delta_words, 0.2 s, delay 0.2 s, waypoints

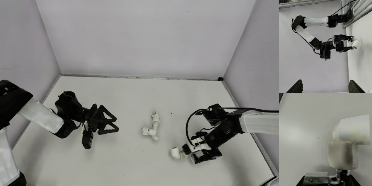R 230 629 339, -48 88 -6, -33 -11 94, 55. L -81 489 376, 94 -1 -34, 5 99 11, 64. Camera 682, 1 66 75, 100 -2 0

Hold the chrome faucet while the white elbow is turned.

R right 17 down 27 near 21 tipnear 5 tipright 5 close 40 L left 10 down 7 near 6 tipnear 2 cw 1 tipleft 2 open 1
